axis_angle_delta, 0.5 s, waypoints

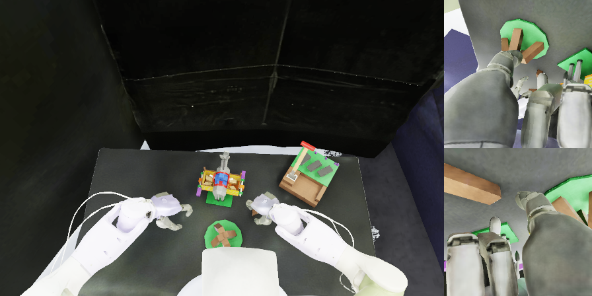R 434 -114 53, -1 13 -99, -94 -33 -4, 38, tips -43 -79 196, -40 -124 195, -18 -81 94, 4 -77 91, 19 -89 78. L 386 165 160, -19 -29 -94, 85 -53 0, 37, tips -45 78 196, -43 124 195, -19 77 97, 5 76 97, 19 85 80. Camera 75 38 1285, 47 -2 -88, -2 -100 1

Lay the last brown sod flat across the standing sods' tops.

right position: 1.8 -0.9 0.0; rotation: -0.71 -0.58 0.40 8.3; gripper: 4.0; thumb: 0.0 0.0 0.0; index: 0.0 0.0 0.0
left position: 0.0 0.0 0.0; rotation: 0.07 -0.85 0.52 0.1; gripper: 4.0; thumb: 0.0 0.1 0.0
